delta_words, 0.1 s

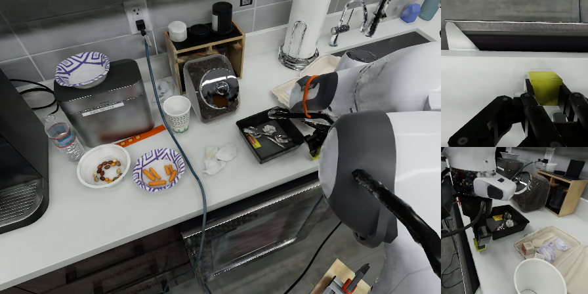R 303 718 517, -1 100 -2, -92 -2 -39, 30. Camera 759, 0 80 60, 100 0 0

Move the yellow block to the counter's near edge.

R right 4 down 16 away 13 tipaway 1 close 30
